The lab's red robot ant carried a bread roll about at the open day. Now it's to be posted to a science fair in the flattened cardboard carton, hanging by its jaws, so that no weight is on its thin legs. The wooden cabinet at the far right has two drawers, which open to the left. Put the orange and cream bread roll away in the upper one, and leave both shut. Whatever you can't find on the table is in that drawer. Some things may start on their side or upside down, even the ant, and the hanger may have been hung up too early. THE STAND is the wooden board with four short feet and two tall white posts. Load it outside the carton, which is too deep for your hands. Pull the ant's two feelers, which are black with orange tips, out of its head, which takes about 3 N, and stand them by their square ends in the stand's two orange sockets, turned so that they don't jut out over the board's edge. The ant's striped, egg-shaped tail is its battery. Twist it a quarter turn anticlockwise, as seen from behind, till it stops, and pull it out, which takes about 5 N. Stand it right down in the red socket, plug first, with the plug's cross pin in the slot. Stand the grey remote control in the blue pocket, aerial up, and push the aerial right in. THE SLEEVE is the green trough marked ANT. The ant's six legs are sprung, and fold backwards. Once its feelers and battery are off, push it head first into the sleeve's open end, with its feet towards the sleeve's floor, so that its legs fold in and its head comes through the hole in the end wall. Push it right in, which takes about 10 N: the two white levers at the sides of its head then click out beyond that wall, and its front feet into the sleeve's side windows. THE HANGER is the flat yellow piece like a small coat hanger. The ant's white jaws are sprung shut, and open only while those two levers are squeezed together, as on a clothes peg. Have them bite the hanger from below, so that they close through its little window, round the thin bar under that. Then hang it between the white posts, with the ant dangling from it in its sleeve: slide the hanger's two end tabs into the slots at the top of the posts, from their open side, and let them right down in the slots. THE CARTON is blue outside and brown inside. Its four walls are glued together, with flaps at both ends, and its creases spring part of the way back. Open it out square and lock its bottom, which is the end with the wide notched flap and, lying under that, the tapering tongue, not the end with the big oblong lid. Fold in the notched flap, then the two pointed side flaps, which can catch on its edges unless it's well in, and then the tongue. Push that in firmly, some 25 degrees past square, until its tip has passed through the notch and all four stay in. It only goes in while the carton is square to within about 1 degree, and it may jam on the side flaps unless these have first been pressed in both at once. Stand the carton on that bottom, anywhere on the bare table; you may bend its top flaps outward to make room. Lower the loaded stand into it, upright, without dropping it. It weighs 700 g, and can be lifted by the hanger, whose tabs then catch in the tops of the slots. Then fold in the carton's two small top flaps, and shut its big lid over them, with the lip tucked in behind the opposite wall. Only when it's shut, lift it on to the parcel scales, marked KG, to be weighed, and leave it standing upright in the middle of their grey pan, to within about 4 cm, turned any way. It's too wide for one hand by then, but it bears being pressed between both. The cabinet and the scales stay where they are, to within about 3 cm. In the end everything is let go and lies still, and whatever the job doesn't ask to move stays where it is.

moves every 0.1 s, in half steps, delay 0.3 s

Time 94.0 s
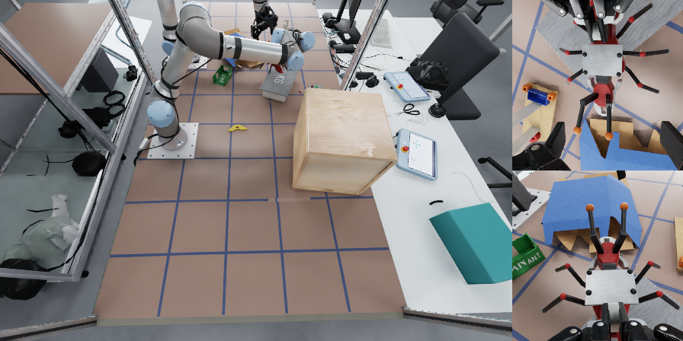C560 R535698557461570560587506549011 L520680572515598517415521452089

hold
L502512504499500503460
L503522505499498503460
L502530508499498503460
L502534510
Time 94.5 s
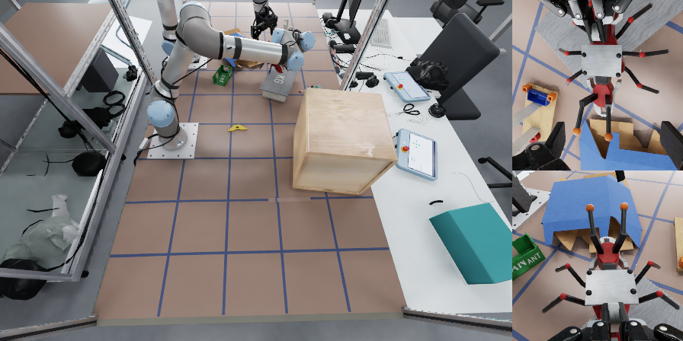C560 R535698557461570560587506549011 L520680572515597517415521452089

L502528508499498503460
L503520505499500503461
L502520504499500503471
L504522503498500501471
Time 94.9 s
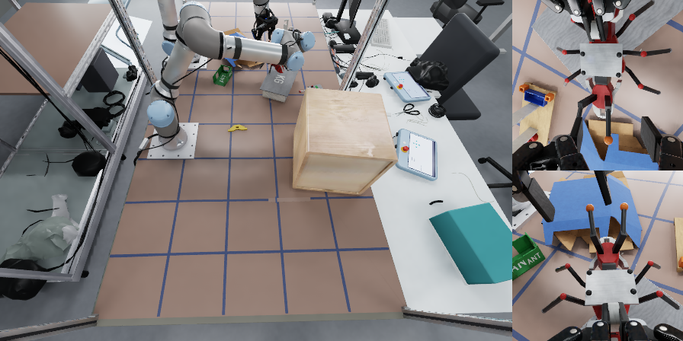C560 R535698557461570560587506549011 L520683572514598516415520451054

L504524503500500500483
L504526505
L504524505
L504524505
